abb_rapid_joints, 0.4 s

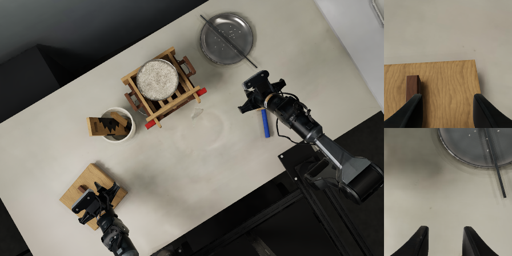R joints 11 82 -55 -3 37 10, 348 -242 176, 53 3 -85, 4 -100 -1, 26. L joints 20 79 -33 -9 3 6, 338 371 122, 70 15 -70, 25 -97 4, 39. Camera 247 52 1331, 8 -5 -100, -52 -86 0
T_ROB_R: MoveAbsJ [11.3,82.1,-54.9,-2.8,36.6,9.6], vmax, fine, tool0;
T_ROB_R: g_MoveTo 26.3;
T_ROB_L: MoveAbsJ [19.6,79.4,-33.0,-8.7,2.9,5.6], vmax, fine, tool0;
T_ROB_L: g_MoveTo 39.4;

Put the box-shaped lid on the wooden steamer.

T_ROB_R: MoveAbsJ [11.2,82.1,-54.9,-2.7,36.6,9.4], vmax, fine, tool0;
T_ROB_R: g_MoveTo 27.0;
T_ROB_L: MoveAbsJ [22.6,78.0,-27.4,-9.2,-4.5,7.0], vmax, fine, tool0;
T_ROB_L: g_MoveTo 39.6;
